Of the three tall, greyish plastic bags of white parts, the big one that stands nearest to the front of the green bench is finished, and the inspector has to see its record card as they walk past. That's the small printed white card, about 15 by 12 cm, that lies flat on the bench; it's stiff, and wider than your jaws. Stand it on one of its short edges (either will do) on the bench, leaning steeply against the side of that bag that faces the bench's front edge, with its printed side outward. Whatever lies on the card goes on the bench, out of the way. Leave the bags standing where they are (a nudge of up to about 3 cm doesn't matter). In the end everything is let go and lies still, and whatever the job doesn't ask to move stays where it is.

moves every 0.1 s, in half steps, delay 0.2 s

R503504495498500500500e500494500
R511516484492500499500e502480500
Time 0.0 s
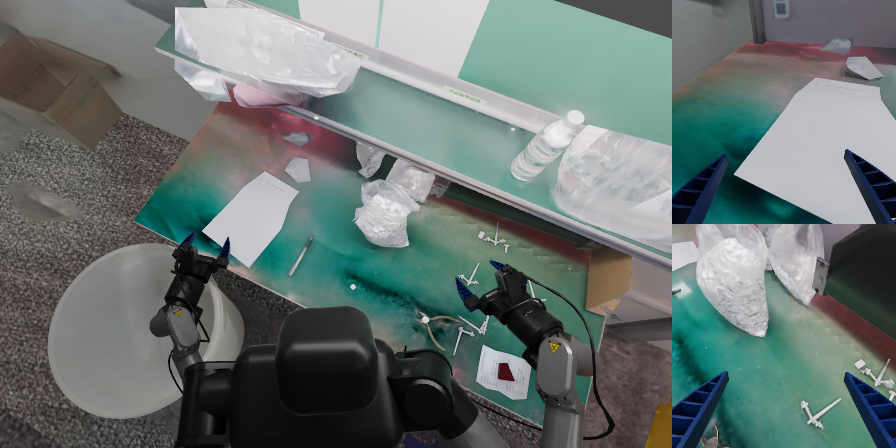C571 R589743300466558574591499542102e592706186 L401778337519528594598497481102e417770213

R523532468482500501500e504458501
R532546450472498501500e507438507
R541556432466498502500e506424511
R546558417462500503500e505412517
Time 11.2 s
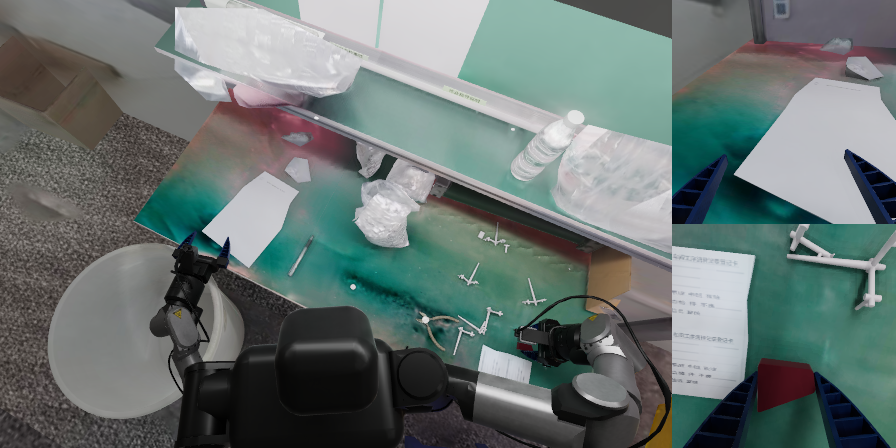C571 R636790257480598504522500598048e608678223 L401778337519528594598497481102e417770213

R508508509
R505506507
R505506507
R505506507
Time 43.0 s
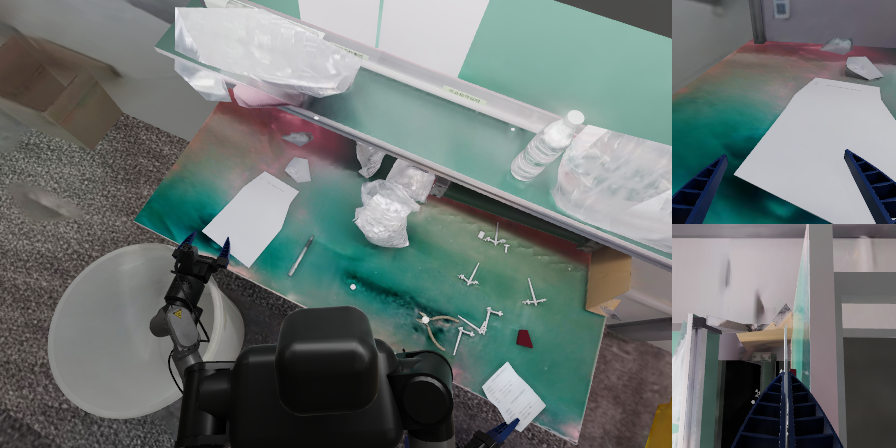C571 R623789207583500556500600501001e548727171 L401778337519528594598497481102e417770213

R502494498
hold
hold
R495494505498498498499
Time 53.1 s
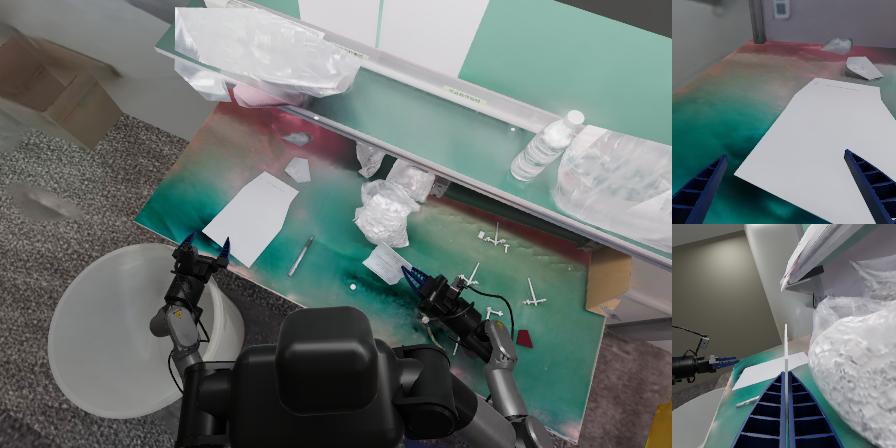C571 R543754307426482565558531575001e596733203 L401778337519528594598497481102e417770213

R483512517501492494499
R481512520501490494499
R481510520503492493499
R483510519503492493499
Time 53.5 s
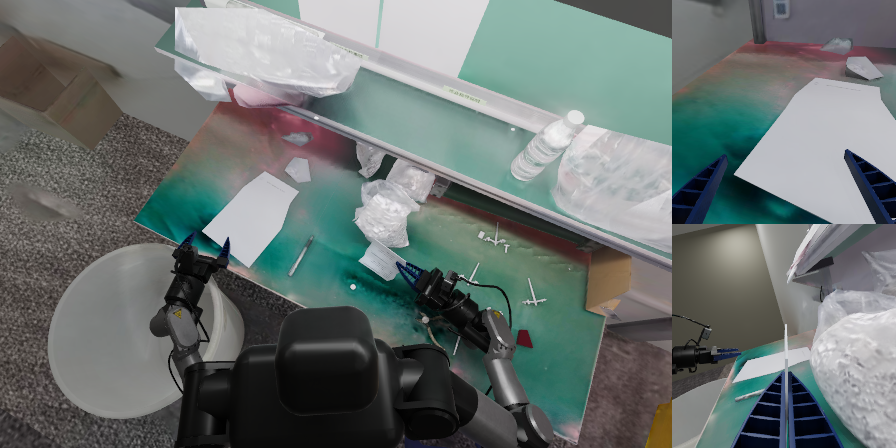C571 R540756310422484560555528579001e598734209 L401778337519528594598497481102e417770213

R485510517501492496499
R486508515501494496499
R486508513501494496499
R492506510
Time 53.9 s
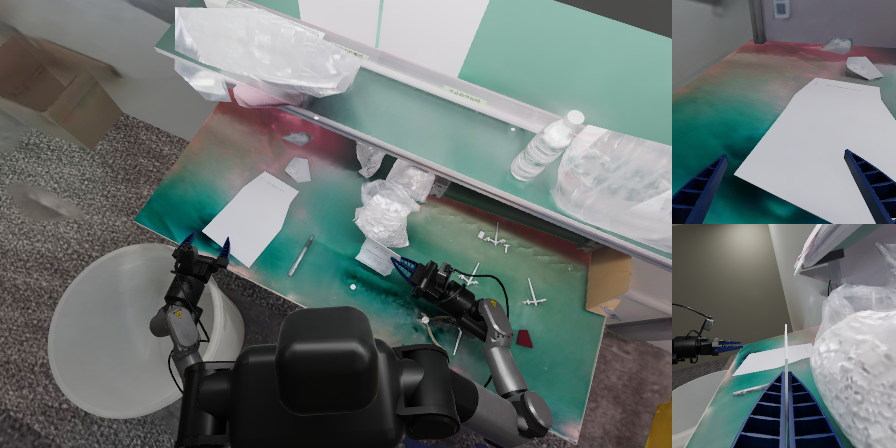C571 R537757314418486556552524582001e599736215 L401778337519528594598497481102e417770213

R493506507500496498499
R491508508
R491508508502496498499
R491508508501496496499
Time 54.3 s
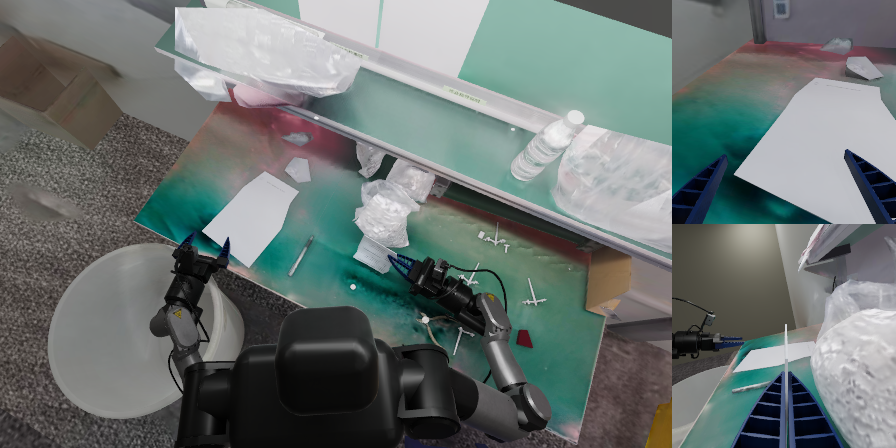C571 R535758316416488553550523584001e600737219 L401778337519528594598497481102e417770213

R491506508
R493506507500496498499
R495506507
R495504505
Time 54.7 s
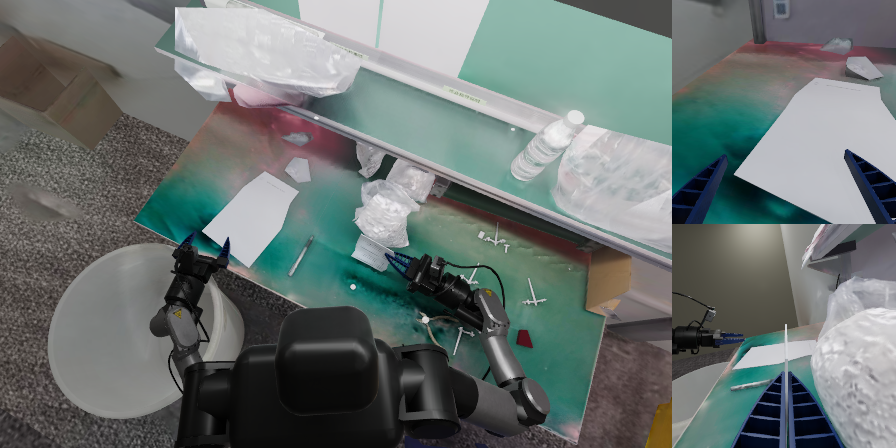C571 R533760317415489551548521585001e600737221 L401778337519528594598497481102e417770213

R494504503500498498499
R495506505
R495506505502498498499
R495506505
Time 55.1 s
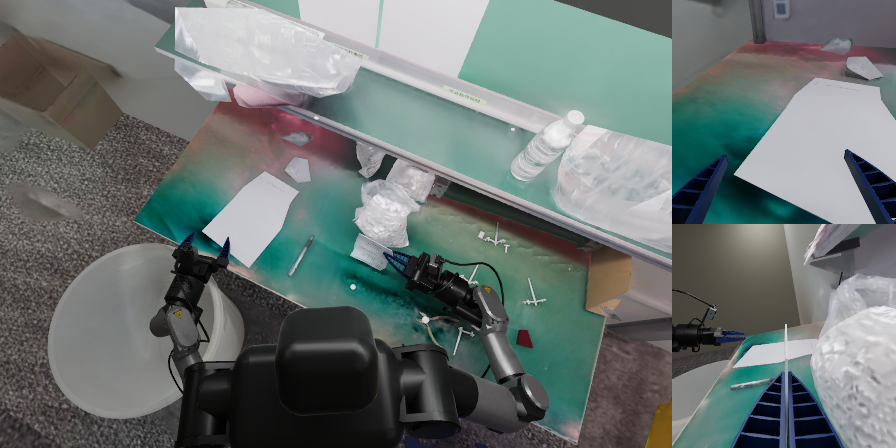C571 R532760318414490550547520586001e600738223 L401778337519528594598497481102e417770213

R494504503500498498499
R494504503
R495504505500496498499
R495504505
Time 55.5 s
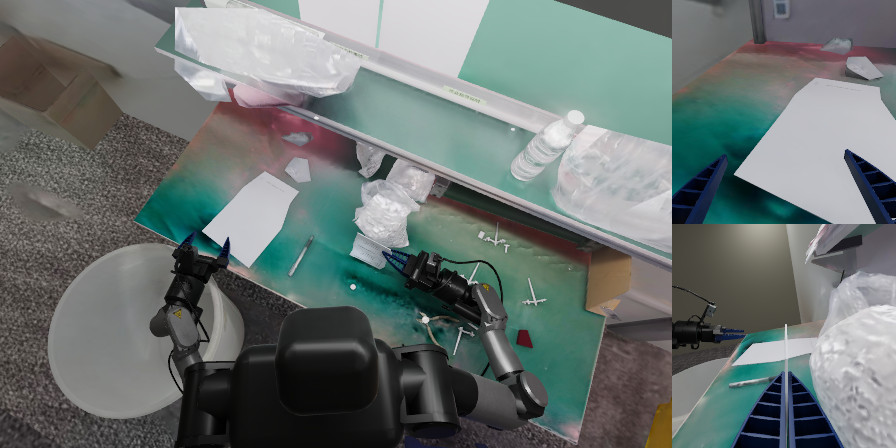C571 R532761319413490549547519586001e600738225 L401778337519528594598497481102e417770213

R495504505
R494506503500498498499
R496504501
hold
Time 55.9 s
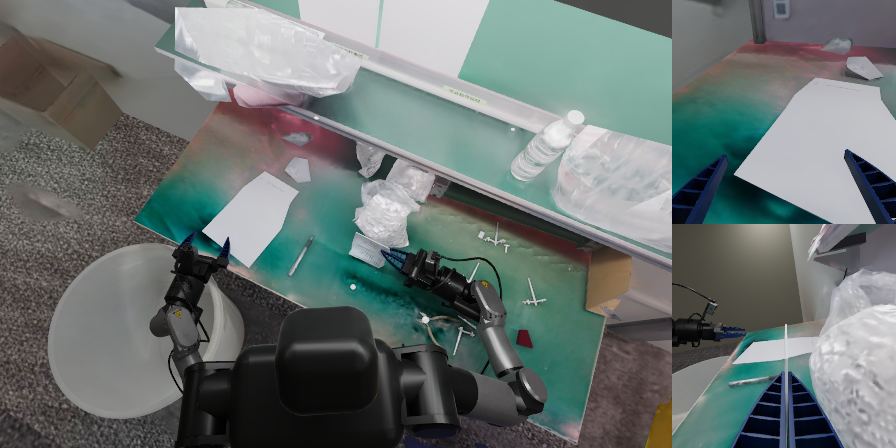C571 R531761320412491548545518587001e600739227 L401778337519528594598497481102e417770213

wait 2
R501506504
R503508508
R503506508
R503506506
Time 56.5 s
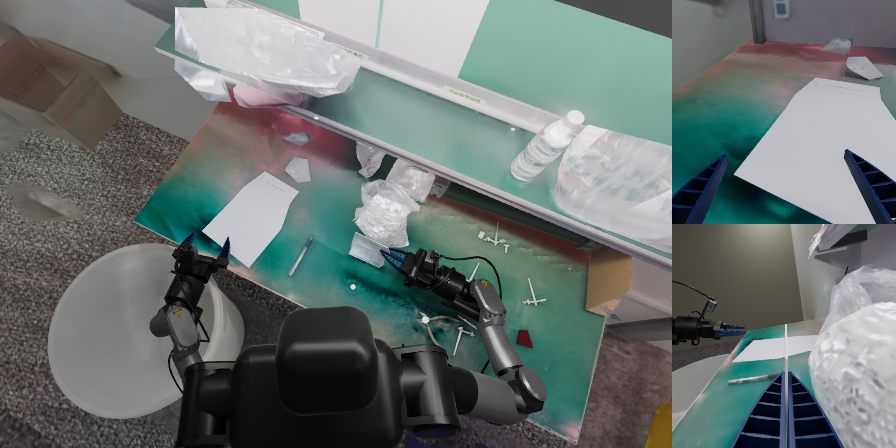C571 R531762321412492547545518587001e600739228 L401778337519528594598497481102e417770213

R503506506
R503504506
R501504504
R501504504
